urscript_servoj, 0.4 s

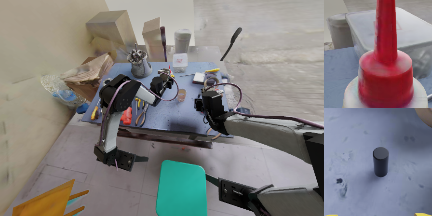R joints 34 105 47 20 20 14, 406 -104 71, 81 14 -58, 17 -99 0, 43. L joints -20 138 69 64 -10 -1, 571 128 84, 98 -18 -8, -18 -98 0, 40. Camera 60 -2 568, 45 21 -87, 23 -97 -12
servoj([0.5964, 1.8360, 0.8282, 0.3481, 0.3436, 0.2493]) # right
rq_move(139) # right
servoj([-0.3497, 2.4082, 1.2123, 1.1170, -0.1689, -0.0146]) # left
rq_move(146) # left

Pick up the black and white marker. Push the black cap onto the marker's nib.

servoj([0.6592, 1.8850, 0.9206, 0.2409, 0.5067, 0.4060]) # right
rq_move(137) # right
servoj([-0.3530, 2.3794, 1.1759, 1.1303, -0.1725, -0.0137]) # left
rq_move(82) # left
